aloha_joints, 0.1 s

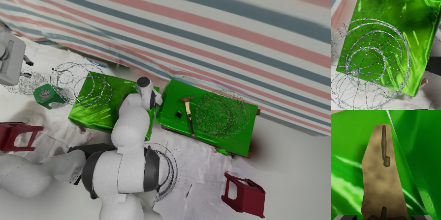R joints 17 39 2 -106 -3 145 77, 604 -62 49, 0 -1 -100, -19 -98 1, 44. L joints -5 -19 19 -123 7 105 122, 441 407 430, 0 0 -100, -91 -42 0, 45. Camera 384 -265 900, 20 7 -98, 36 -93 0
[-0.085, -0.332, 0.336, -2.155, 0.115, 1.839, 2.125, 0.58, 0.303, 0.687, 0.035, -1.849, -0.053, 2.533, 1.349, 0.56]

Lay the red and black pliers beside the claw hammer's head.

[-0.085, -0.332, 0.336, -2.155, 0.114, 1.839, 2.125, 0.58, 0.297, 0.653, 0.040, -1.877, -0.046, 2.524, 1.331, 0.46]
